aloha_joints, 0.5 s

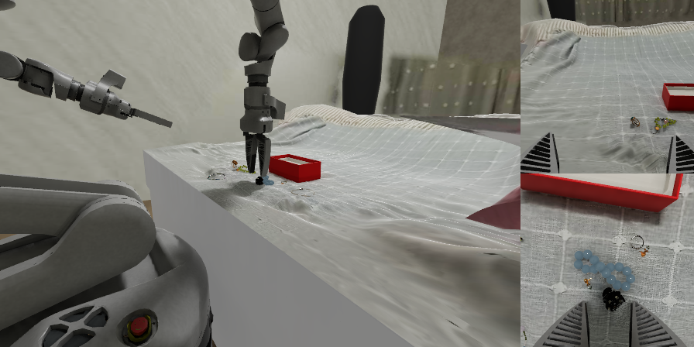R joints 45 -12 -121 -61 173 -46 -54, 525 -34 47, -1 1 -100, 10 -100 -1, 47. L joints 127 -3 -9 -162 -4 17 -5, 337 273 180, 92 2 -38, 1 -100 -4, 119. Camera 119 -655 221, 54 81 -24, 83 -56 0
[2.220, -0.060, -0.160, -2.834, -0.076, 0.300, -0.089, 0.99, 0.778, -0.204, -2.120, -1.065, 3.014, -0.802, -0.938, 0.39]

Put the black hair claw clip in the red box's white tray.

[2.220, -0.060, -0.160, -2.834, -0.076, 0.300, -0.089, 0.99, 0.754, -0.193, -2.126, -1.043, 2.989, -0.799, -0.918, 0.40]
